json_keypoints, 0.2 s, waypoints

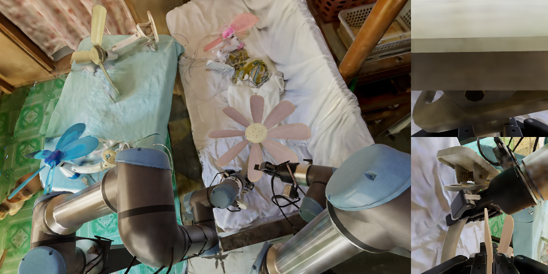R 412 -216 64, 22 74 -64, 7 64 77, 8. L 407 -165 -59, 48 -26 -84, 40 92 -5, 32. Camera 141 -98 1027, 37 10 -92, 12 -99 -6
{"right": {"points": [384.9, -304.9, 140.1, 410.6, -225.2, 53.1, 412.5, -207.4, 74.4]}, "left": {"points": [350.0, -134.5, 41.6, 417.4, -141.5, -60.8, 396.6, -189.2, -58.0]}}

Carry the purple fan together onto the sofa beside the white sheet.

{"right": {"points": [382.7, -307.0, 133.3, 408.9, -224.8, 49.3, 410.2, -212.0, 64.6]}, "left": {"points": [349.4, -135.6, 33.8, 410.2, -157.7, -67.7, 402.1, -175.9, -66.6]}}
